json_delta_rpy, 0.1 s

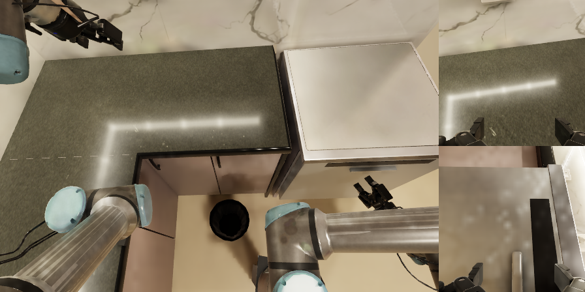R 469 -535 736, 70 71 0, 0 0 100, 88. L 383 302 1280, 45 10 -89, 19 -98 -1, 88. Camera 33 -155 1662, 40 21 -89, 33 -94 -7

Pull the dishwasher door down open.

{}
